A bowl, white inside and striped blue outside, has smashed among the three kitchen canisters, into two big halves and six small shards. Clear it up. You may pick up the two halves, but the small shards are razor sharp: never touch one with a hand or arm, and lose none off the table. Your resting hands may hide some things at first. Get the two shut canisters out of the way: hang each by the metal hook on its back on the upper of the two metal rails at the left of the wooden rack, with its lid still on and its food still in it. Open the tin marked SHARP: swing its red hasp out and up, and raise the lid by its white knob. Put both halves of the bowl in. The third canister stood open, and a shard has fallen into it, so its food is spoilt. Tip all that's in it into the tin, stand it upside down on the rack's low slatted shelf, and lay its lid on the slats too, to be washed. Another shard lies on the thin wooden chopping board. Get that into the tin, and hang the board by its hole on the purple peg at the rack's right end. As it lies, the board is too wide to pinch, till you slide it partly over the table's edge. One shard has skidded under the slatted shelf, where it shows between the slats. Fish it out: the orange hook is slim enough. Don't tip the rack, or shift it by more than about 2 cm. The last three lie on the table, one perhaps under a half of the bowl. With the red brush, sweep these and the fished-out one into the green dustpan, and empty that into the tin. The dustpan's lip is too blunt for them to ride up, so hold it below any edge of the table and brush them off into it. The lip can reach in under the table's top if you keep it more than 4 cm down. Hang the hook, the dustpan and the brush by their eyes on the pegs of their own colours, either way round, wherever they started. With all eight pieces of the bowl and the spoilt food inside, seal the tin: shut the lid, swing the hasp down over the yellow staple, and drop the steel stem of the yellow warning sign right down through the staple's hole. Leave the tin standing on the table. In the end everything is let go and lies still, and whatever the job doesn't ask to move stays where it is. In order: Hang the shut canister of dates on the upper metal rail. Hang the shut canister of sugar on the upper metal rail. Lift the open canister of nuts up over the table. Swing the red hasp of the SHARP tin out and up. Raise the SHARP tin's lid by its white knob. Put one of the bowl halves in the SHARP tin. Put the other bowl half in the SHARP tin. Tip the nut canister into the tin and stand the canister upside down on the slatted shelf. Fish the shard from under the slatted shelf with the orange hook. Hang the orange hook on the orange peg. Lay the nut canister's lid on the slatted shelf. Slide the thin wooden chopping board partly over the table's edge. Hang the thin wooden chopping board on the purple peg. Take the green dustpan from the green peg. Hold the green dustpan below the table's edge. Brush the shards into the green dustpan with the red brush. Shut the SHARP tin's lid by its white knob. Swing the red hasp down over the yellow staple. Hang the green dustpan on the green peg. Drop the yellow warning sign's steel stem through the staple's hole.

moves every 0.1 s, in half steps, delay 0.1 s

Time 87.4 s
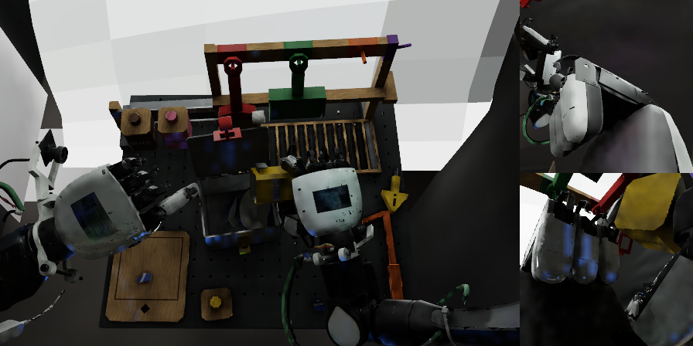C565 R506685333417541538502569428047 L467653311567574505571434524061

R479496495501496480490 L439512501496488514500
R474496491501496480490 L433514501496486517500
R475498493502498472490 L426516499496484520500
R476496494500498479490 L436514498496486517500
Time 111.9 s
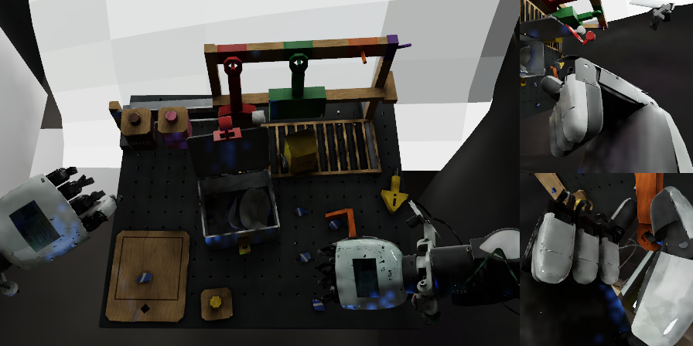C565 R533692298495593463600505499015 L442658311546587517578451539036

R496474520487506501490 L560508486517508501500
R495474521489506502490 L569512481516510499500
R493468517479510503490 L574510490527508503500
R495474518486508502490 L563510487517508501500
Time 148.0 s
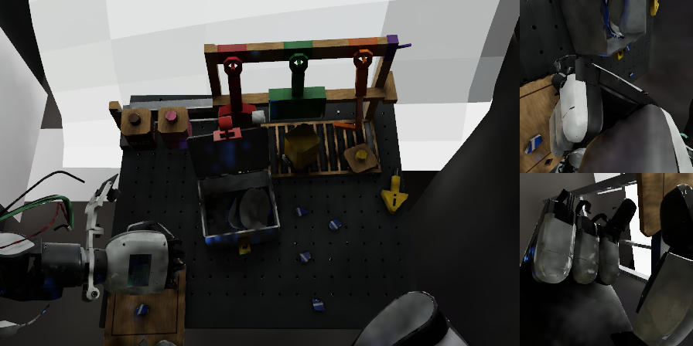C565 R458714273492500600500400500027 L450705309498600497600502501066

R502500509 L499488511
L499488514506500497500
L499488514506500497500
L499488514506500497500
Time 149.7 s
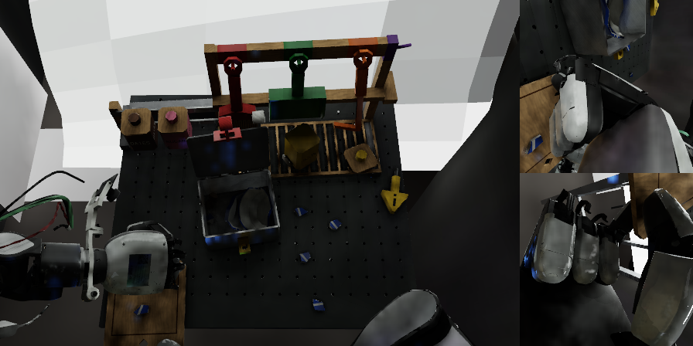C565 R458714274492500600499400500005 L449705309497600497600503500066

L501486513506500497500
L499486514507500496500
L499486514507498496500
L501488513506498497500
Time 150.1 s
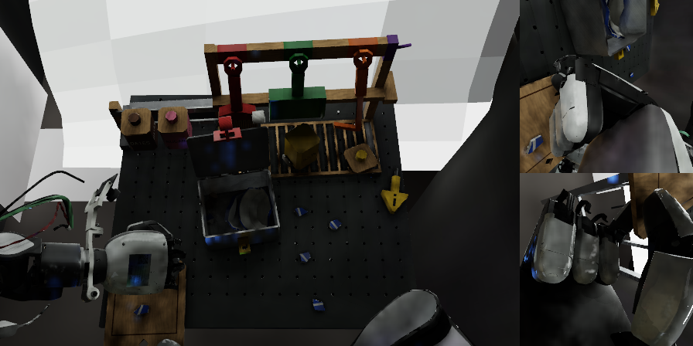C565 R458714274492500600499400500005 L450705309498600497600502501066

L501488513
L501488513506500497500
L501488513506500497500
L501488513506500497500
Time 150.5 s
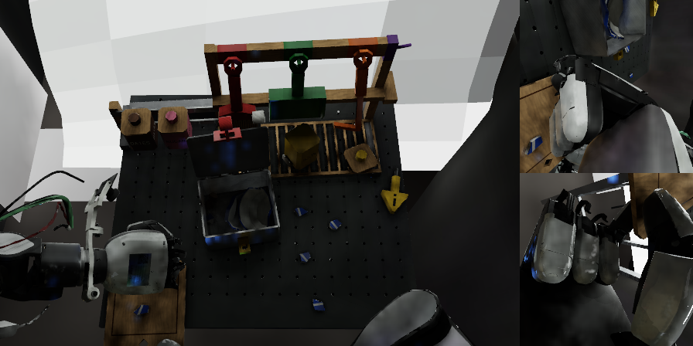C565 R458714274492500600499400500005 L449705309498600497600502501066

L501486513506500497500
L499486514506498497500
L499486514506498497500
L501488513506500497500
L501488513506500497500
L499486514506498497500
L501486513506498497500
L486460518507500496500
L472434523507500496500
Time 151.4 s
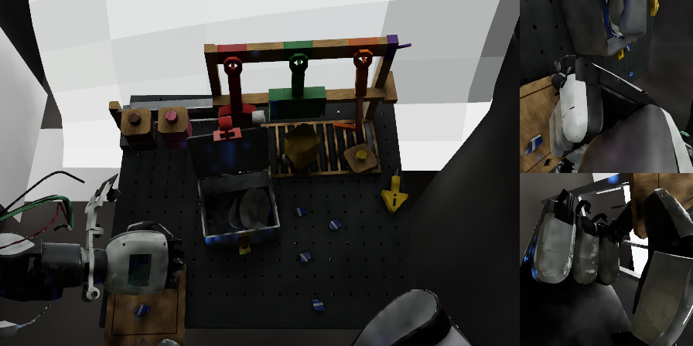C565 R458714274492500600499400500005 L449704308497600496600503500066

L467426526510500496500
L457426527510498496500
L448428523507498499500
L451434523509498498500
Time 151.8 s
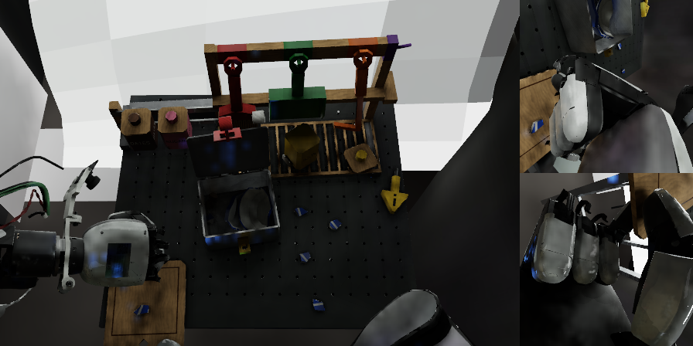C565 R458714274492500600499400500005 L443693310498600495600502500066

R500486500 L448434523511498498500
R500472500 L444434518509498498500
R500468500 L448436520509498498500
R496442498 L444432521510498496500
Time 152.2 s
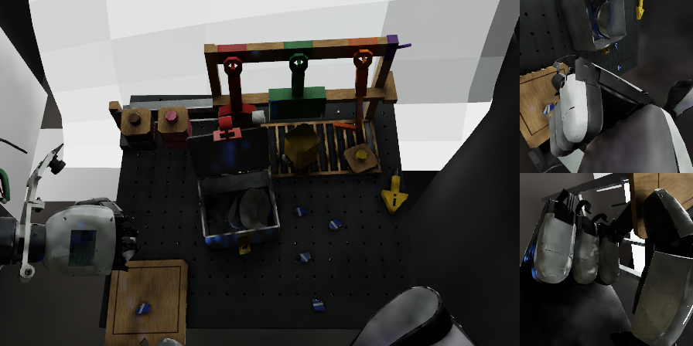C565 R459711274493501600499400501005 L433683311497600495600503500066

R496420498 L438424521510498496500
R498410513503502503499 L457444517509498495500
R501416526503506503499 L479470516510498493500
R504444523503508500499 L493488507507500496500
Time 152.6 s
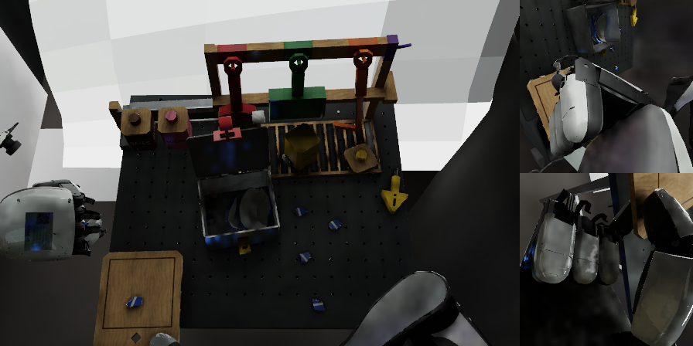C565 R459697276495502600499400502005 L425675313498600497600503502066

R512462540503514500499 L500490506506502497500
R517476555501522501499 L500490506
R513484545501516501499 L500490506504500496500
R511490549503516500499 L503488506506500495500
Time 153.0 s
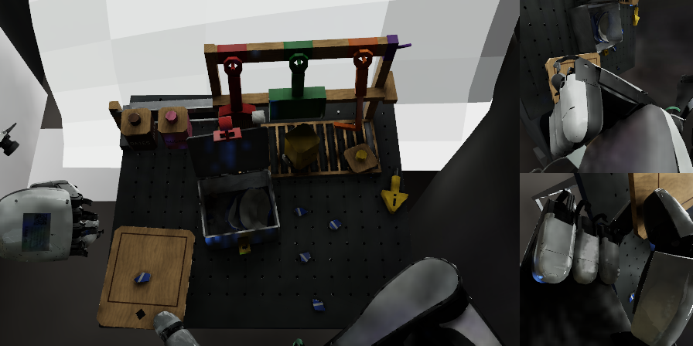C565 R461692283506501600499400501005 L425675313497600497600503501066

R514498549503518500499 L503490506506500495500
R513500550503518500499 L501490507504500496500
R508498533501510501499 L500490506
R504498526501508501499 L500490506506500497500
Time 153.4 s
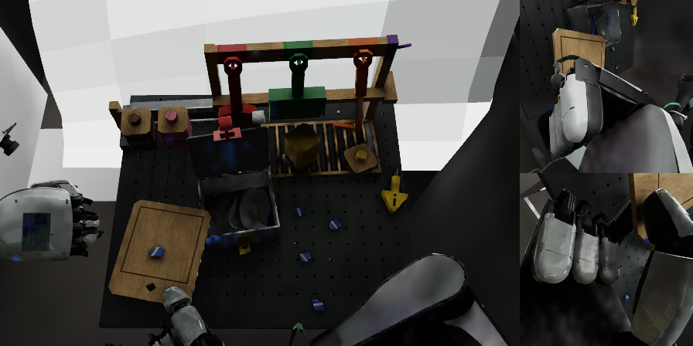C565 R464692291516501599498400501005 L425675313497600497600503502066

R504498526501510501499 L501490507507500496500
R504498526501510501499 L501490507506500495500
R503496521503508500499 L503490506504500496500
R502496517 L500490506
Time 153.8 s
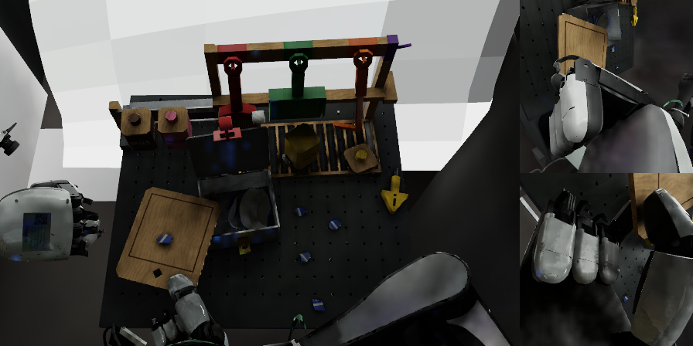C565 R465692295522501598499400501005 L425675313497600497600503502067

R502496517500504500499 L500490506506500497500
R502496517500506500499 L501488507506500495500
R502496517501506501499 L503488506506500495500
R501496513 L500490506504500496500
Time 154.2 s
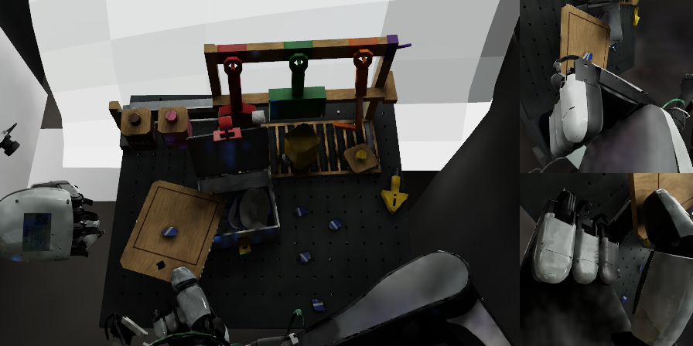C565 R466693298525501597498400501005 L425675313497600497600503502067

R498498507 L500490506506502497500
R498496504 L501490507507502496500
R497496503 L501488507506500495500
R499496501 L501488504504500496500
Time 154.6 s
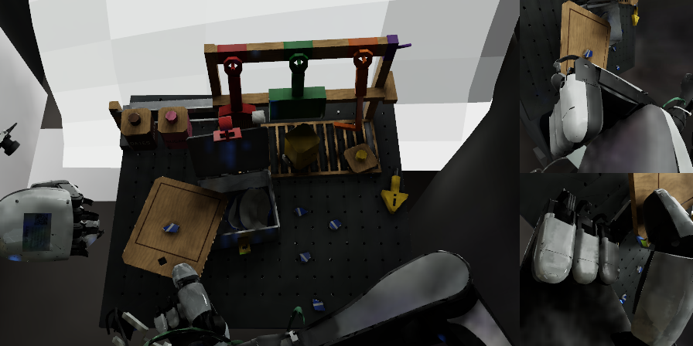C565 R466693299526501597498400501005 L425675313497600497600503501067

R499496501 L500490506506500497500
R499496501 L501490507507500496500
R497496503 L501490507506500495500
R497496503 L501490504504500496500
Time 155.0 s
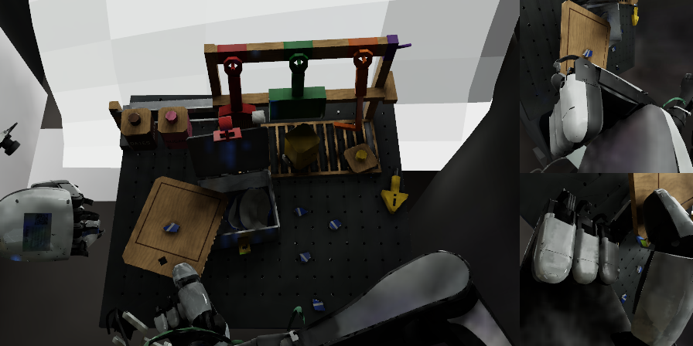C565 R466693299526501597498400501005 L425675313497600497600503501067

R497496500 L500490506
R497496500 L500490506504500496500
L501488507506500495500
R497498500 L501490507507500496500
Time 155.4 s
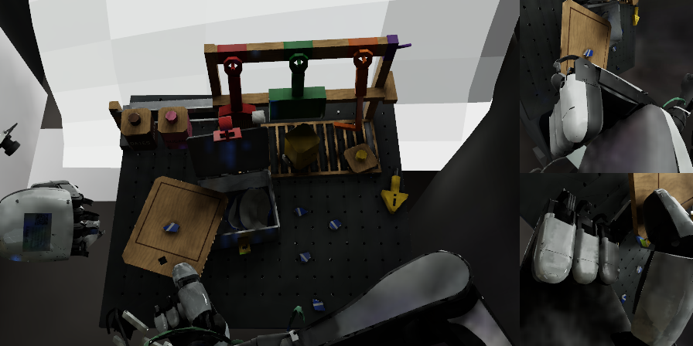C565 R466692299526501597499400501005 L425675313497600497600503501067

L500490506504500496500
L500490506
L501490507506500497500
L500490506507500496500
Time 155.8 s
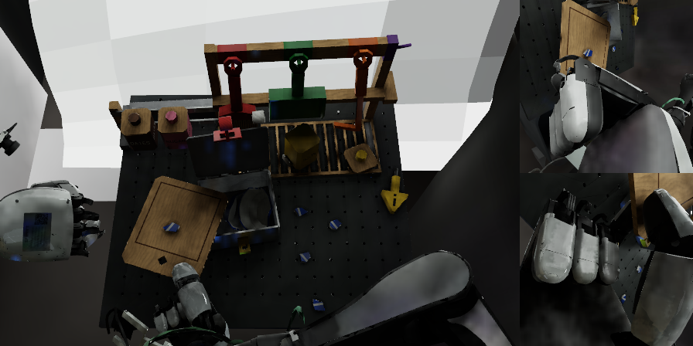C565 R466692299526501597499400501005 L425675313497600497600503502067

L500488506506500495500
L500490506504500496500
L501490507506500497500
L501490507504500496500
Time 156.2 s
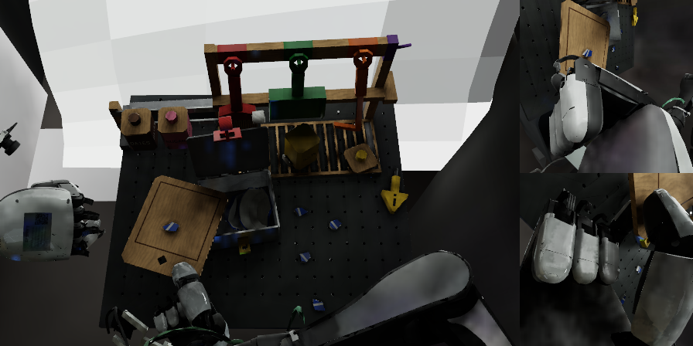C565 R466692299526501597499400501005 L425675313497600497600503502067

L500490506506500495500
L500490506506500495500
L500490506
L500490506
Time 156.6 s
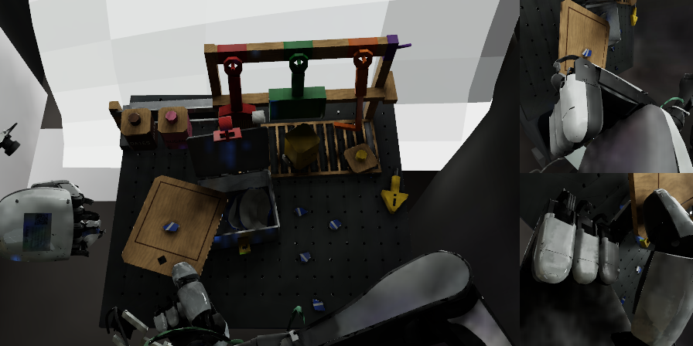C565 R466692299526501597499400501005 L425675313498600497600502501067

L500490506506502497500
R500494500495502512499 L500490506506500497500
R499488501490502525499 L501490507504500496500
R501484501488500529499 L501488507506500495500
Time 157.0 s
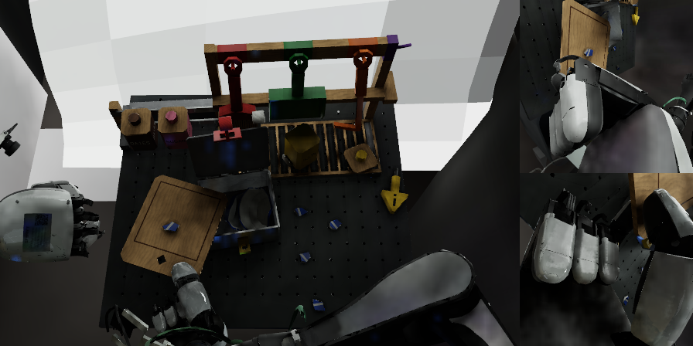C565 R465691299526506596507400504005 L425675313497600497600503501067

R505484503486500529499 L501488507506500495500
R510480505486500529499 L500490506504500496500
R512474508487502530499 L500490506506500497500
R514474506488502529499 L500490506506500497500
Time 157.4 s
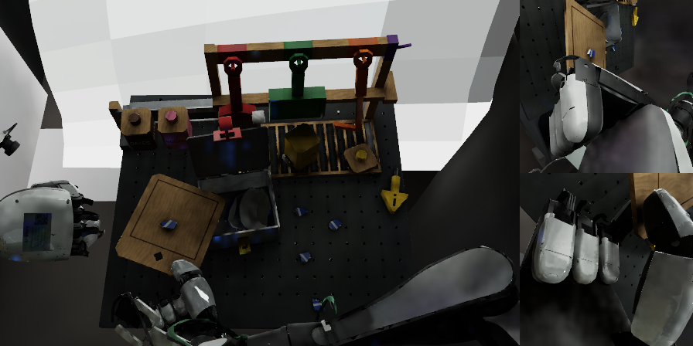C565 R466688299524520595527405513005 L425675313497600497600503501067

R514476506487500528499 L501488507506500495500
R512480505490500522499 L501488507506500495500
R514482506492502518499 L500490506504500496500
R511486503493500517499 L500490506506500497500
